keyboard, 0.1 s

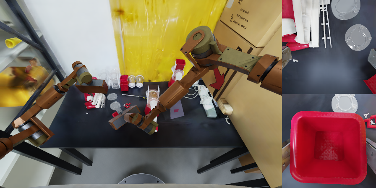R -136 657 385, -41 76 50, 77 -1 64, 64. L -280 608 512, 2 97 23, 100 0 -6, 84. Base. Head 0 50. Camera 746, -1 76 65, 100 1 0

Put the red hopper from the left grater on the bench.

R> d1 f7 w1 x10
